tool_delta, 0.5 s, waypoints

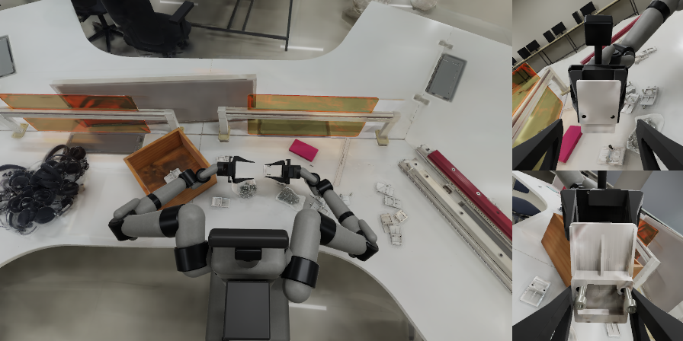R 66 995 545, -100 -2 2, 3 -50 86, 44. L 1 964 529, 100 7 -1, -4 50 -87, 61. Camera 1229, 2 88 48, 100 -2 0

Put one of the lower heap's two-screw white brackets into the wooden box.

R502499502500502501456 L499500543500500500501
